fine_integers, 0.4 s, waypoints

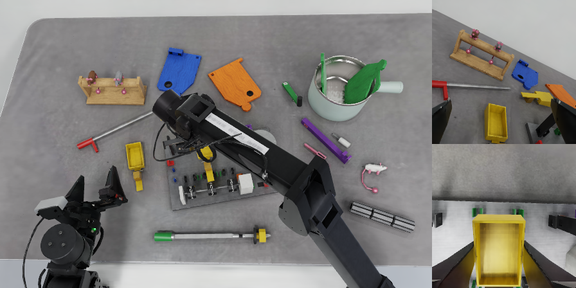R 358 65 79, 27 -2 -96, 20 -98 8, 40. L 245 293 143, 99 0 -17, 8 -89 44, 88. Camera -1 2 866, 41 4 -91, 2 -100 -3
35809,6478,7865,30431,3279,4162,3991,24513,29289,14267,21396,5091,18000,8820

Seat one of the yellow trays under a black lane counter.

36175,6322,7141,30342,3001,4535,0,24513,29290,14268,21396,5090,18002,8820
